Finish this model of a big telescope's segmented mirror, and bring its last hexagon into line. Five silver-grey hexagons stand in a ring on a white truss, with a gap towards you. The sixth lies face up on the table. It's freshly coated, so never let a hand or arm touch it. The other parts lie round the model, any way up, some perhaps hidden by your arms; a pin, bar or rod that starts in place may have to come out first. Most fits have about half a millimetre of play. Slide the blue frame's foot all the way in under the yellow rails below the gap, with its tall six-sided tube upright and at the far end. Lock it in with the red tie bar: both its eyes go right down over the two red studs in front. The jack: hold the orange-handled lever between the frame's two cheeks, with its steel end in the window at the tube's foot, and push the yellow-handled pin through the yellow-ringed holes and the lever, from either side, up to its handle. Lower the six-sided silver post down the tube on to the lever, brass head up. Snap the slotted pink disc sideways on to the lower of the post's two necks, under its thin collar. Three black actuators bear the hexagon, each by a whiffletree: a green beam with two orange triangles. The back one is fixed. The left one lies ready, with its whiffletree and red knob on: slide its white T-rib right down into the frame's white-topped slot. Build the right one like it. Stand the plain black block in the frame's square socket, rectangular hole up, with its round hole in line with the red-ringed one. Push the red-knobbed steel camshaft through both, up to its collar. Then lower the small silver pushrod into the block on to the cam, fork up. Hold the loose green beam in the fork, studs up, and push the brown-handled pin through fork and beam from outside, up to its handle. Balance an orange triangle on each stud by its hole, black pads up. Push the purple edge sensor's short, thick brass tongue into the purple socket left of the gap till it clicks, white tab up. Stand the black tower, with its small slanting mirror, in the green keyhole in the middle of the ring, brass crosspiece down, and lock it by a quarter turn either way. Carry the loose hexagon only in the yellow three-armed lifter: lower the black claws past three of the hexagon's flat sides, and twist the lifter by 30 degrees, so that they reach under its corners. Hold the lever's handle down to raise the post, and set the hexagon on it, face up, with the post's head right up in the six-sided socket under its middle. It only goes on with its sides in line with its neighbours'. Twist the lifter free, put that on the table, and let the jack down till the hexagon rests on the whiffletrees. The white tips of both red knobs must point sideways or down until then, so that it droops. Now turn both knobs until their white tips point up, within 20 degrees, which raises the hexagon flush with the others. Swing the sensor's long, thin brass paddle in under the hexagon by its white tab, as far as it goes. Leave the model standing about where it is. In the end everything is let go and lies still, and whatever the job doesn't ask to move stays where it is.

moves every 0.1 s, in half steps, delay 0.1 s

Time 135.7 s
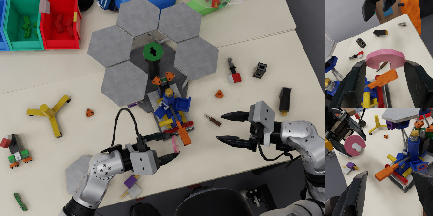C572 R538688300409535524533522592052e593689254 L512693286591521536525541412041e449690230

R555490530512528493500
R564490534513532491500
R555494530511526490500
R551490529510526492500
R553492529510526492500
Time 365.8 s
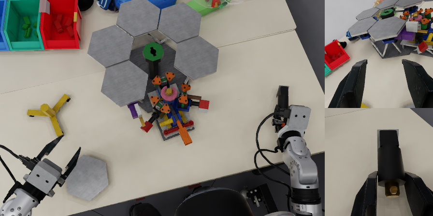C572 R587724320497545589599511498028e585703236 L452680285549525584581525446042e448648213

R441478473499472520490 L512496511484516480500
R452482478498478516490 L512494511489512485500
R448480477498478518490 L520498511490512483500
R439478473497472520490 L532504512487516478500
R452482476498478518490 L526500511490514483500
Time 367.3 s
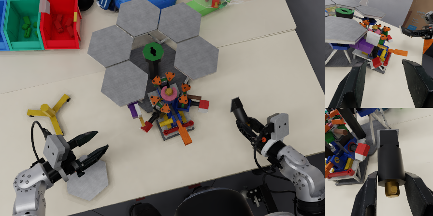C572 R551710307437533571576546546028e588701234 L472685286579516559561471426042e444658220

R440480469497470522490 L535478498495514470500
R449484473495476519490 L529478499498512475500
R447482471495476519490 L530476497496512474500
R438478466495470521490 L534474496495514470500
R451482474495476519490 L528476496497510477500
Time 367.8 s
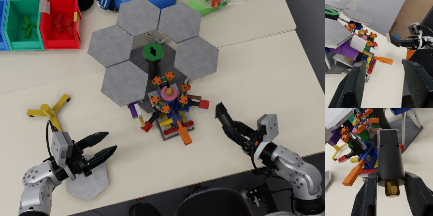C572 R538705302420523556558555560028e587702237 L478682285586503552547454425042e443660222

R447482471495474519490 L530478497498510475500
R438478466494472523490 L532478493495512470500
R449482473495476519490 L526482496496510474500
R448482469495474521490e494504515 L530488495496510472500
R440478467494470523490e490504522 L538490495497512468500
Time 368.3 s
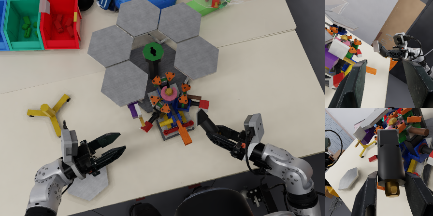C572 R527701297411515542542561568028e585703241 L483681283588491547534443426042e443664224

R451480474495476519490 L531480499502510474500
R449478473493476521490 L534480502504510474500
R440476469492472523490 L541492500501512469500
R451480474493476519490 L535494498502510476500
R457486475494476517490 L535498500503508478500
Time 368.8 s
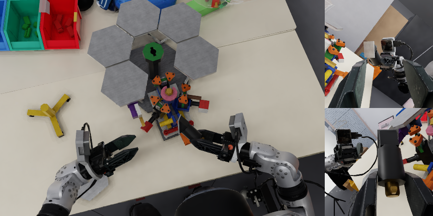C572 R514695291403502524520565574028e581705246 L491681283587472541515435425042e444674225

R457486475494476517490 L537506501501508478500
R454482477496478517490 L541512500499508477500e518564509
R467492482495484511490 L529508499501506486500e516552500
R482498489494492507490 L522502501504506491500
R491500496495496505490 L520496503508504494500
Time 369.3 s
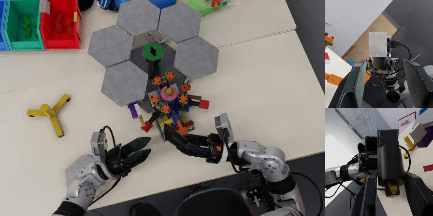C572 R507692287401494512505567574028e577706249 L498684283583460539502432427042e446685227

R495500497497498505490 L520500501504504493500
R496500499 L519500498504504493500
L517502498501504494500e516532500
L517502498503504495500e519536498
L515498499505504495500
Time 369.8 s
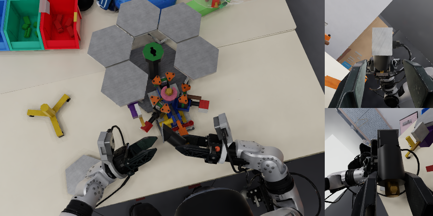C572 R506692287401493511503568574028e577706249 L502687283581456539497431428042e449690228

L512494501507504498500
L509494498505504497500
L507490498505504497500
L505488497504504499500
L505488497
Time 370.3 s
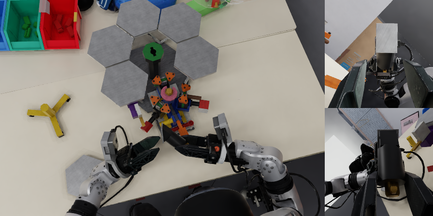C572 R506692287401492511503568573028e577706249 L502687284580454538496432427042e451693228

L505488497504504499500
L505488497504504499500
L505488497
L505490497
L502494499
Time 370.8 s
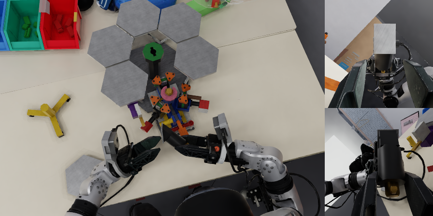C572 R506692287401492511503568573028e577706249 L503686283581453536494433426042e451693228

hold
hold
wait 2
L511496505
L518492509500498498500
L524490510
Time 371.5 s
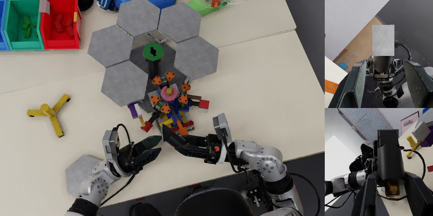C572 R506692287401492511503568573028e577706249 L505685284581453536495433426042e451694228

L517494506
L513496505e513518499
L514496503e515520497
L513494505
L513494505
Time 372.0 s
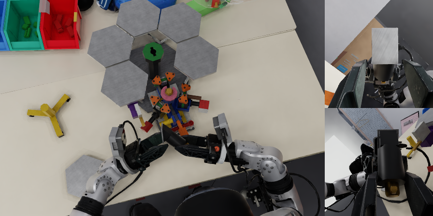C572 R506692287401492511503568573028e577706249 L508684286580453536495434425042e454696229

L513494505
L514492503
L508496502499500498460
L504498499499500498460e509510498
L502500499499500498473e507510498
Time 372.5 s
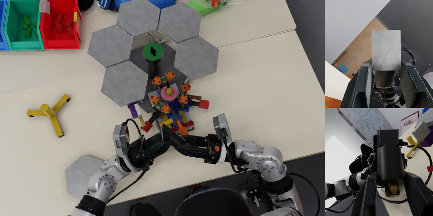C572 R506692287401492511503568573028e577706249 L510683287580453537495433426028e454697230

L502500499499500498473
L502500499499502498473
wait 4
R499500498500498498514
R499500498500500498509
R500500498500500498507
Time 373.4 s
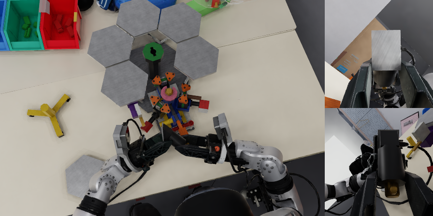C572 R506692287401493511503568573037e577706249 L510683286580453537494432427028e455698230

hold
hold
hold
R523500499
R542502498
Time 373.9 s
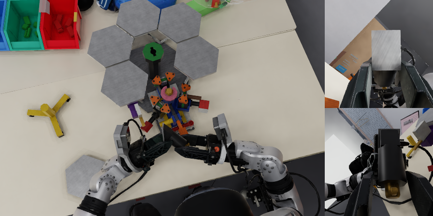C572 R508693287401493511504568573037e579705248 L510683286580453537494433426028e455698230

R557500502503502497500
R560494506507504496500
R567490520512510486500
R573486530515516481500 Le509510496
R555488526512512484500 Le509512496
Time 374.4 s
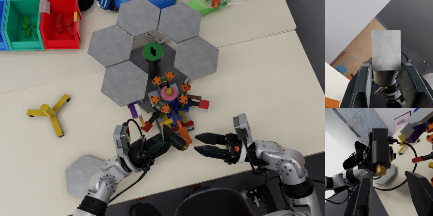C572 R521692289401501516513563577037e587701245 L510683286580452537493432427028e455698230

R557488528513514482500
R564488534515516479500
R556490530513516481500
R560490533515518479500 L508494485498488510490
R569490539519522474500 L511484470496478517490
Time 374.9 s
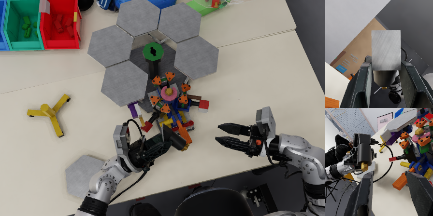C572 R533690295404512525527553580037e593693245 L510683286580455539497431427028e456699227

R554494532513518479500 L511480472499482514490
R554492534515518479500 L509474482501480515490
R561492537516520475500 L507478489495474519490e497496460
R574490545522526468500 L503480495494468525490e497494462
R574488545524526469500 L503478505496468526490
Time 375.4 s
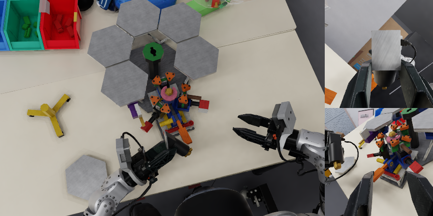C572 R548688303413527541548534581037e597687244 L512680283576471558524429433028e453697219

R570486544525526467500 L500484516493466527490
R565486545525526467500 L496488526491466527490
R562488542525526467500 L492492533491466527490
R558488541525526467500 L491490539493466527490
R542490529518520478500 L490494543491464527490
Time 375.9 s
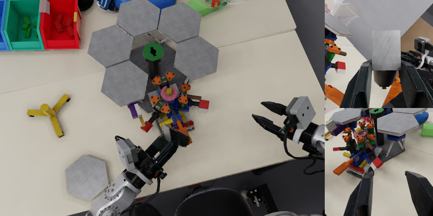C572 R560686310427537557564510576037e599682243 L512678290565488575552434445028e453695221

R524490518511512488500 L492496543489466526490
R516494510505506495500 L491502545488466526490
R513496507503506497500 L489504545488466526490
R513496507502506499500 L489506547488466526490
R513496507 L489508547488466526490
